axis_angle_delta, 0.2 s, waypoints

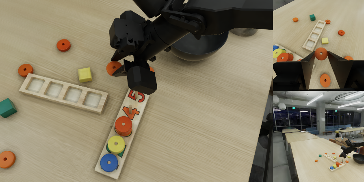R 530 -163 78, 68 14 -72, 20 -98 0, 32. Camera 456 129 549, 4 -44 -89, -100 -9 -1

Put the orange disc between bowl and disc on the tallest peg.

position: -0.7 0.5 0.2; rotation: 0.00 0.07 1.00 0.3; gripper: 2.7
